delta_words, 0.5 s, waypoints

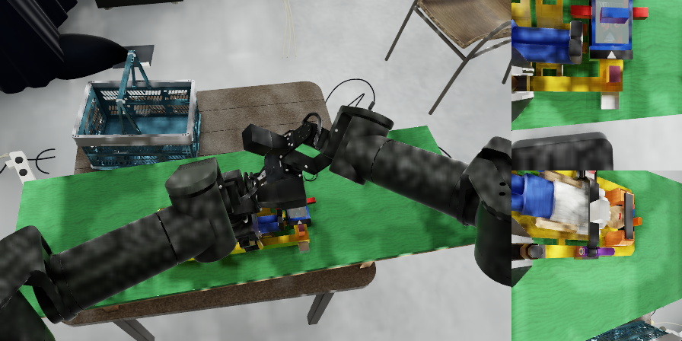R -7 738 426, -64 76 -9, -12 1 99, 16. L -3 736 319, 26 97 2, 12 -1 -99, 16. Camera 937, 0 84 55, 100 0 0

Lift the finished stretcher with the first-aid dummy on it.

R left 1 down 16 away 2 tipleft 1 close 16 L left 1 down 17 away 1 tipleft 1 close 16
